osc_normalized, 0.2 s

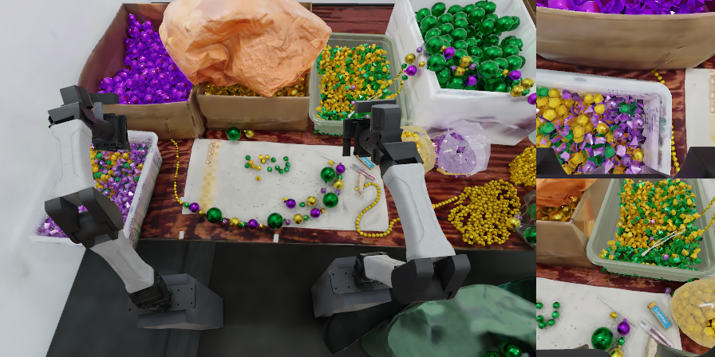R 331 -310 233, 75 -2 -66, -3 -100 1, 73. L 426 398 187, 45 -7 -89, -10 -99 2, 42. Camera -124 -19 958, 46 -3 -89, -10 -100 -2

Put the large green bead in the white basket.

[0.000, 0.000, 0.000, 0.000, 0.000, 0.000, -0.97, 0.065, -0.337, -0.052, -0.052, -0.177, -0.119, -0.70]
